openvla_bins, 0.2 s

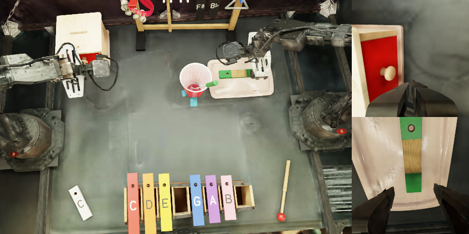R 257 -164 884, 2 29 96, -5 -96 29, 59. L -308 -147 858, -3 -15 99, 10 98 15, 2. Camera 854, -1 -28 -96

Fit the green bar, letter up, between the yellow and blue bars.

128 129 135 129 128 127 255 128 128 128 128 128 128 13
